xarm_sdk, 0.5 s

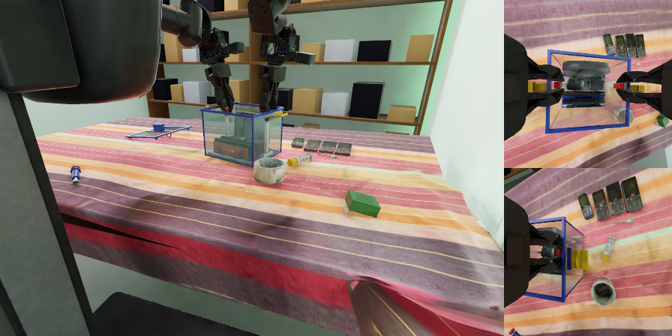R 507 -189 151, 3 12 -99, -96 28 0, 16. L 556 -24 153, -9 -28 -96, -96 28 1, 16. Camera -361 -415 321, 88 28 -38, 31 -95 0
right.set_servo_cartesian([507.2, -189.4, 150.7, 179.9, 7.0, -106.2])
right.set_gripper_position(147)
left.set_servo_cartesian([555.6, -24.0, 152.9, 179.7, -17.0, -106.3])
left.set_gripper_position(146)

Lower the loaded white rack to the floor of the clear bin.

right.set_servo_cartesian([506.3, -188.5, 148.6, 179.8, 7.1, -106.2])
right.set_gripper_position(261)
left.set_servo_cartesian([554.9, -24.2, 151.0, 179.7, -16.9, -106.3])
left.set_gripper_position(259)
